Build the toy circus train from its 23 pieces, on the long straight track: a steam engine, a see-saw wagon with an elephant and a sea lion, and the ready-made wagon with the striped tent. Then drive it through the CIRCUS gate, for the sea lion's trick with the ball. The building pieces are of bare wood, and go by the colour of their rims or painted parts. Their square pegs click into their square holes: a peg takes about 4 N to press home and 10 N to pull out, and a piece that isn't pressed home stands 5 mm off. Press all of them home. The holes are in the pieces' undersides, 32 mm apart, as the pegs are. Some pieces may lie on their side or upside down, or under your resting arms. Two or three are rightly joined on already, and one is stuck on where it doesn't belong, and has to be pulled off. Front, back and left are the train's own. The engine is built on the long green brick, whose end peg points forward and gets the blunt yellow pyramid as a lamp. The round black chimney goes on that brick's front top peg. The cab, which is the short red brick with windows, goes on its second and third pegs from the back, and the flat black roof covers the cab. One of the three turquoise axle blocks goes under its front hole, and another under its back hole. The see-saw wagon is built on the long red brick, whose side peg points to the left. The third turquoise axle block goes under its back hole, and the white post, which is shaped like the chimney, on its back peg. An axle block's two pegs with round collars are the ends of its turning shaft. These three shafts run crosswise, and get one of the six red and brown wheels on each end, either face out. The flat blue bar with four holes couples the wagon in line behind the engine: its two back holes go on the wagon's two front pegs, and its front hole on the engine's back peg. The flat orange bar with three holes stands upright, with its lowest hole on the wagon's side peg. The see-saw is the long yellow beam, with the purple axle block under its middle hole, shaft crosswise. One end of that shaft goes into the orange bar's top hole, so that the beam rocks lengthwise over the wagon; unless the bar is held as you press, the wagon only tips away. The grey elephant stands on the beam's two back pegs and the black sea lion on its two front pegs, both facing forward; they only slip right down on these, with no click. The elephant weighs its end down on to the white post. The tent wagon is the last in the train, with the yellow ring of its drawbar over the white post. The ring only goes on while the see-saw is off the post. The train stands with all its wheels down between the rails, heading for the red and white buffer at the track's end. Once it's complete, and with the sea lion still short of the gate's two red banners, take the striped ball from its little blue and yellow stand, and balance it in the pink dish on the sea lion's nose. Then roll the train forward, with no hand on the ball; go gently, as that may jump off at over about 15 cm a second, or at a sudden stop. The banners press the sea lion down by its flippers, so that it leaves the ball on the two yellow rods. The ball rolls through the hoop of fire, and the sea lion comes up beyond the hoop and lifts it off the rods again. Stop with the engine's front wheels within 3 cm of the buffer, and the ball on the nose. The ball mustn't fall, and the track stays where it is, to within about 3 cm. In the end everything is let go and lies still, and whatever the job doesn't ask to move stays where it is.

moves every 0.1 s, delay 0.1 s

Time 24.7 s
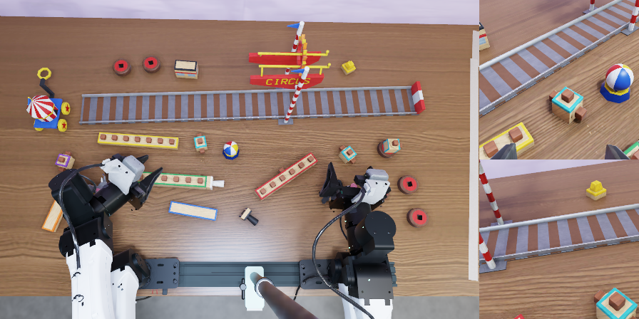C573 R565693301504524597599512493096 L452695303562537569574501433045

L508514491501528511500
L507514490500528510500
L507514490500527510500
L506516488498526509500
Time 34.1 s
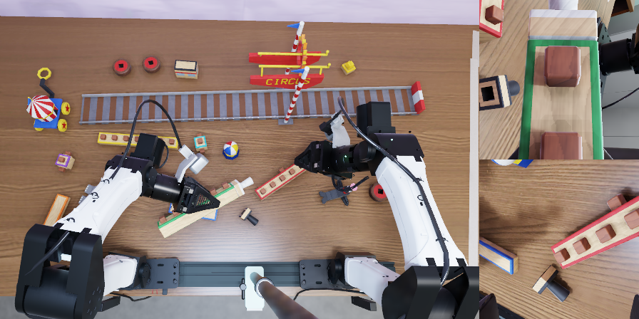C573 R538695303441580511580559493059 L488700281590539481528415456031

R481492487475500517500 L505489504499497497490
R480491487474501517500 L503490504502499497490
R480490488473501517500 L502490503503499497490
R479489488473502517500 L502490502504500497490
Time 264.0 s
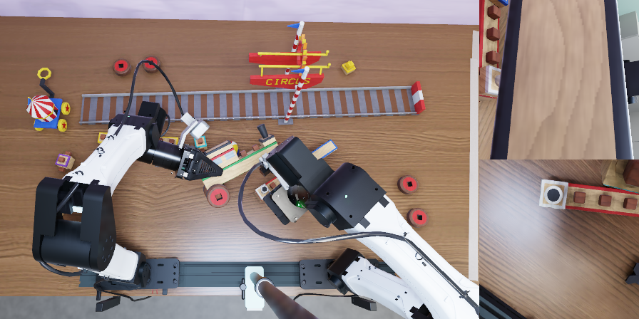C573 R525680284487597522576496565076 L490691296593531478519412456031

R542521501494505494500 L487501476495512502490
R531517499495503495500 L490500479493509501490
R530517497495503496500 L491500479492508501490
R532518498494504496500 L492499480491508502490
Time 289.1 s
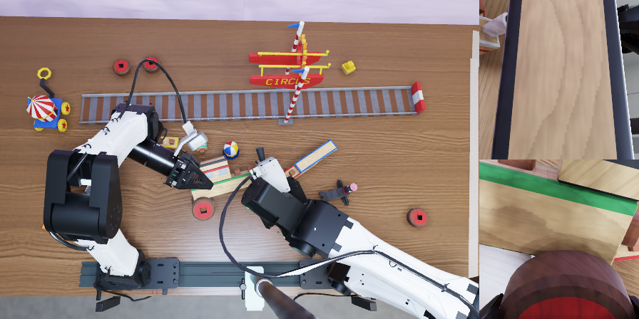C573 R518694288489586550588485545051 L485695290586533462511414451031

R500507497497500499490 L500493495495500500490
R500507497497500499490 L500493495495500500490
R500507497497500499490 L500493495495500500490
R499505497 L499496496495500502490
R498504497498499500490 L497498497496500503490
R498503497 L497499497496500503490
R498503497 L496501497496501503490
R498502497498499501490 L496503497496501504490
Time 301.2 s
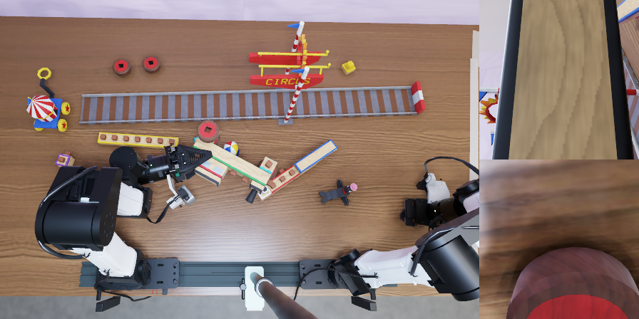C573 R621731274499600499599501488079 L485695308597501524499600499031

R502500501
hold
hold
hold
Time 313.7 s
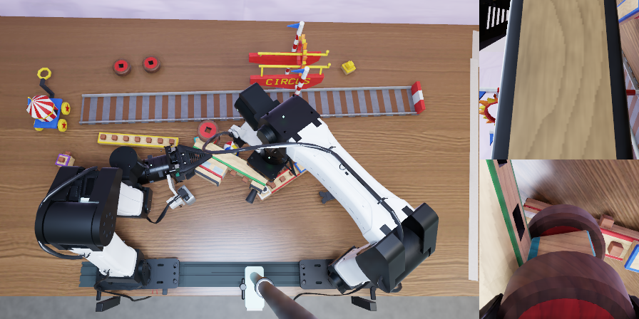C573 R517690301500600500562500578051 L485695308597501524499600499031

R502506497497500498490 L500490502504500499490
R502506497497500498490 L500490502504500499490
R502506497497500498490 L500490502504500499490
R502506497497500498490 L500490502504500499490
R502506497497500498490 L500491502503500499490
R502506497497500498490 L500491501503500499490
R502506497497500498490 L500491501503500499490
R502506497497500498490 L500491502503500499490
R501506497497500498490 L500492502504500499490
R501506497497500498490 L500492502504500499490
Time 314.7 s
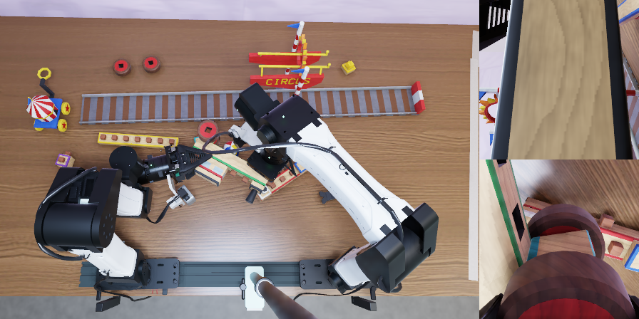C573 R517690301500600500562500578051 L485695308597501524499600498031

R501506497497500498490 L500492502504500499490
R501506497497500498490 L500492502504500499490
R501506497497500498490 L500492502505500499490
R501506497497500498490 L500492501505500499490
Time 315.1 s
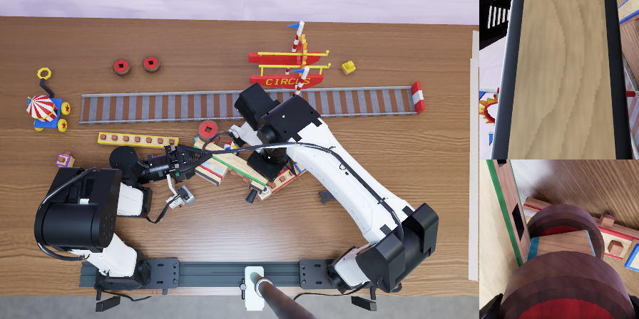C573 R517690301500600500562500578051 L485695308597501524499600497031

R501507497497500498490 L500493501505499499490
R501507497497500498490 L500493501506499499490
R501508497497500498490 L500492501506499500490
R501508497497500498490 L500492501507500500490
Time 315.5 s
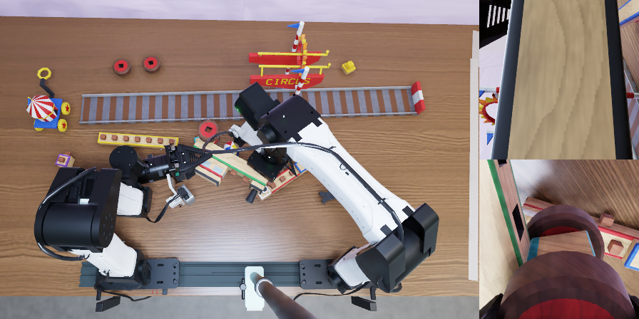C573 R517689301500600500562500578051 L485695308597501524500600496031

R501508497497500498490 L500493501507500500490
R501505498498500499490 L500495500506500500490
R500503499499500499490 L500498500505499500490
R500501499500500500490 L500500499505499501490
R499500500 L500501499504499501490
R500500500500500500518 L499501499504499501490
R499500500500500500518 L499502499504499501490
R499500500500500500517 L499502499504499501490
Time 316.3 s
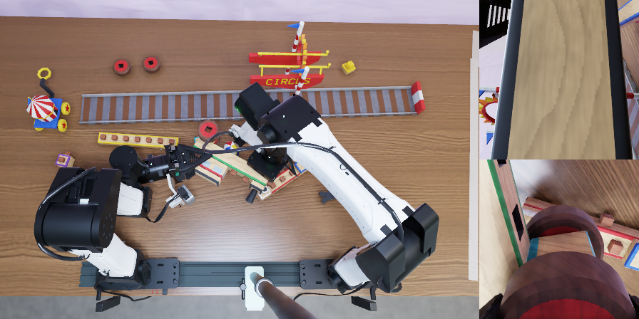C573 R518689301500600500563500578059 L485694308597501523500600496031

L500506498503499501490
R498499500 L500506499503499501490
R498499500 L499506499503499501490
R498499500 L499506499503499501490
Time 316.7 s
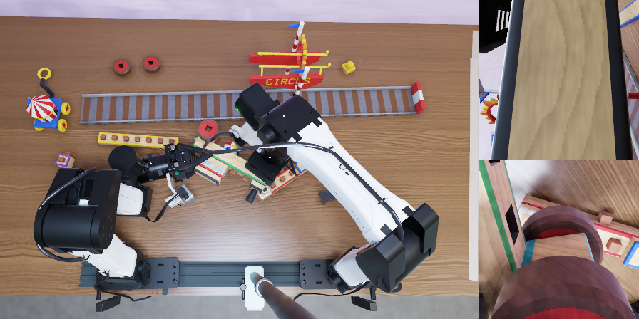C573 R518689301501600500563499578068 L485694308597501523500600497031

R498499500 L499506499503499501490
R498499500 L500506498
R498499500 L500506498
L500506497
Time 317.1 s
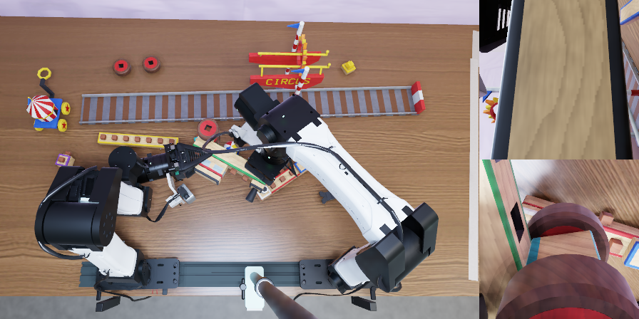C573 R518690301501600500563500578068 L485693308597500524500600499031

L500505496
L500504495
R500498501 L501503496
L501502497
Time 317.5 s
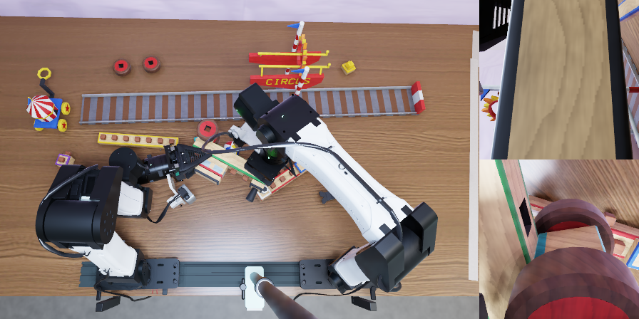C573 R517690300500600499562500578068 L485694308597500525500600500031

L500502498
L500501499
hold
hold
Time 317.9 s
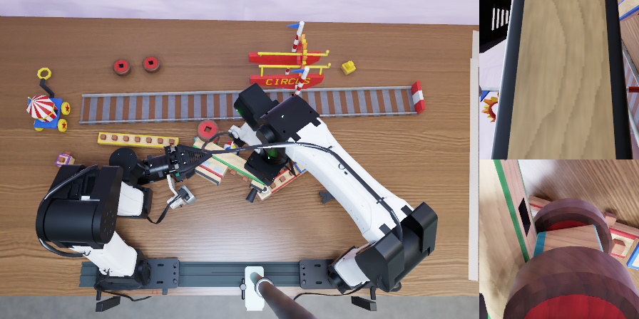C573 R517690300500600499562500578068 L485695308597500525499600501031

R500489501 L500499499496499501490
R500479501 L500497499493497501490
R500465501502500502500 L500495498488494501490
R501458499502499502500 L499499499481492501490
R503467496 L500508501476492501490
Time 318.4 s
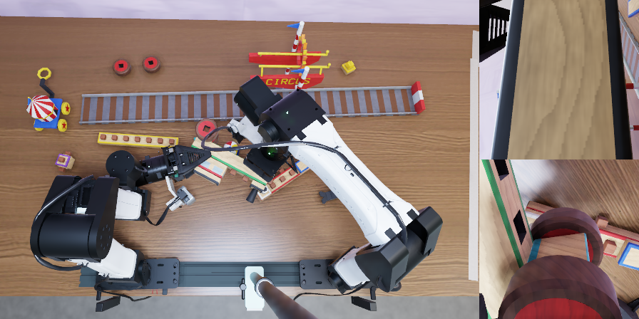C573 R516682302498600503562499578068 L485689307596499527499600508031

R518482488500501502500 L500514502470491501490
R532495481501504504500 L500517502465489501490
R534499480502504504500 L499517501466489501490
R533501485508505507495 L499518500466489502490
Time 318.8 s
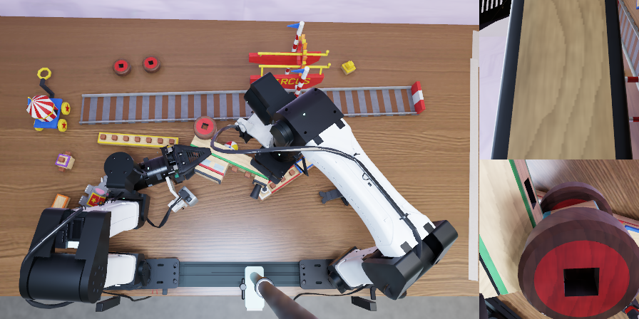C573 R521677298496600503565500576068 L485685307594501534499600500031

R529508488510504508495 L498522500465489502490
R531520488509505508500 L499523499464488502490
R520513496508504507500 L498523498468491502490
R518513503510505507500 L498523497468491502490
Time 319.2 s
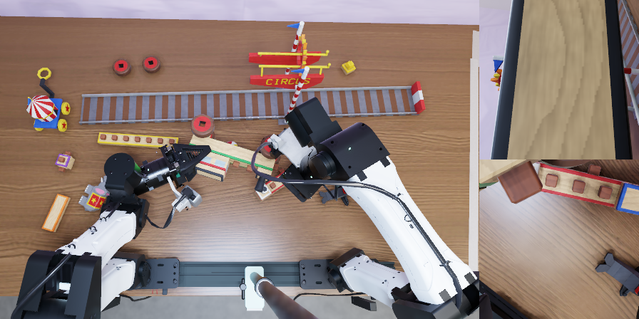C573 R533681291491599509571500571064 L485684307590506543500599486031

R520516507512507508500 L498522497468490502490
R527521506511510507500 L499517496469490502490
R529519512513511507500 L499513495469489502490
R526518521515511506500 L498512495468488502490
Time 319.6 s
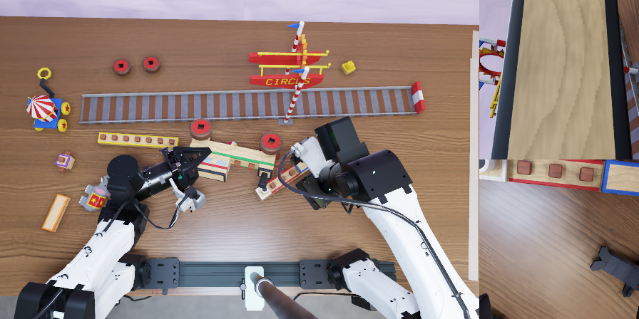C573 R542688290487598518578499562064 L485685306587514548501596470031

R522517523514510505500 L497512495470489502490
R520516529514509504500 L497513494470489502490
R520514536515508504500 L496514493471489502490
R522516541515508504500 L497513491471488502490
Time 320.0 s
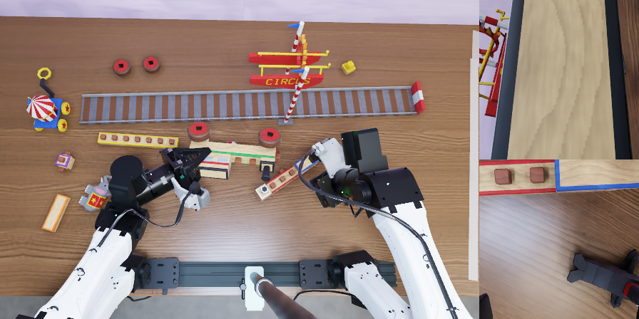C573 R551695294487595528587497550064 L485685305582523553505589455031

R514510533513504502500 L497510492477491502490
R512509536512502502500 L496510492477491502490
R513508540513501501500 L496510491477491502490
R518513545513502501500 L496509489476490502490
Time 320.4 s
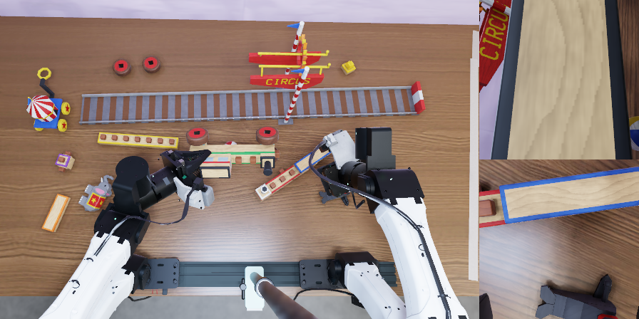C573 R556700302487592537591495542064 L484687304577531556508582443031

R514510535510501501500 L497506489480492502490
R513507538511500500500 L496507490481492502490
R514504542511499500500 L496509490480491502490
R518507547511500500500 L496509489479491502490
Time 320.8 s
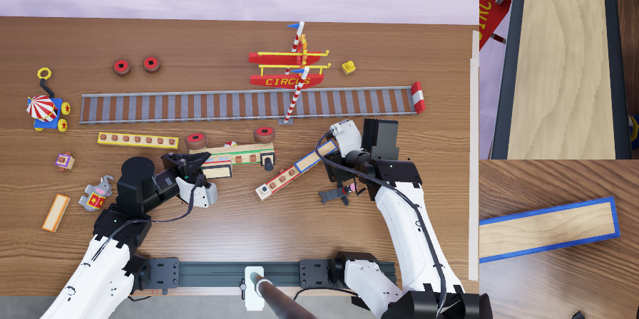C573 R561705312488590542592494539064 L484688303572539557512574434031

R515503538510500500500 L496506490482492502490
R515496543511499500500 L496504491483492502490
R516492548512498500500 L496505491484493502490
R520495554511498499500 L496505490483493502490
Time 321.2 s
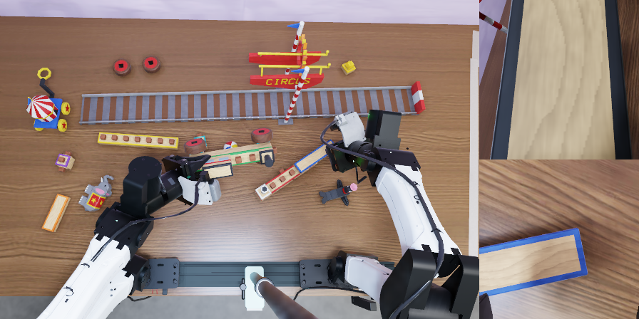C573 R566710320488589545593494537064 L484690302568546557517566427031

R515497541509498499500 L496504491485494502490
R515496540508498499500 L496505490486494502490
R516494543508497500500 L497506490486495502490
R521495551507497500500 L497506490486495502490
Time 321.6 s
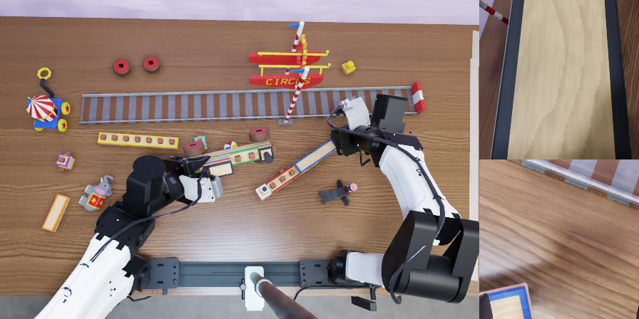C573 R570712331488587548593493537064 L484691302564551557521561423031

R516496539507498500500 L497504491488496502490
R515496537505497500500 L497502491489497502490
R515496538504496500500 L497502491490497502490
R519496547503496500500 L497502491490497502490
